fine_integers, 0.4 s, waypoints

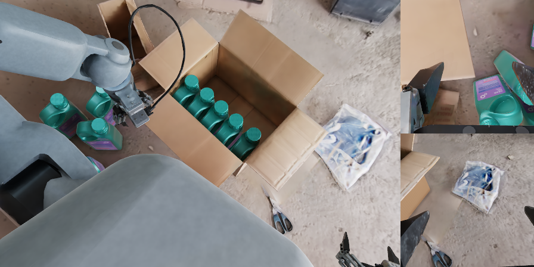R 300 -328 386, 79 22 -58, 29 -96 2, 101. L 233 344 303, -2 -6 -100, -94 34 0, 73. Camera 82 8 1184, 24 17 -96, 58 -81 0
30013,-32823,38616,-26608,-4073,-13864,10140,23346,34408,30349,17812,-25287,572,7334

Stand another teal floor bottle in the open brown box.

30013,-32824,38616,-26608,-4072,-13864,10140,15629,46865,28440,18704,-24674,565,7368
